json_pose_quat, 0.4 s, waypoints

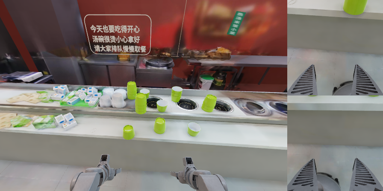R 429 -231 -127, 47 1 -88, -2 -100 -2, 119. L 446 237 -117, 50 1 -87, 2 -100 0, 119. Base. Camera 59 23 734, 84 -1 -54, -1 -100 0
{"right": {"position": [0.429, -0.231, -0.127], "rotation": [0.006, -0.970, 0.010, -0.243], "gripper": 0.119}, "left": {"position": [0.446, 0.237, -0.117], "rotation": [0.001, -0.966, -0.009, -0.257], "gripper": 0.119}, "base": [0.000, 0.000, 0.000]}

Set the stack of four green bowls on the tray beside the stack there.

{"right": {"position": [0.421, -0.182, -0.106], "rotation": [0.019, -0.965, -0.010, -0.261]}, "left": {"position": [0.456, 0.212, -0.077], "rotation": [-0.004, -0.964, -0.004, -0.265]}}
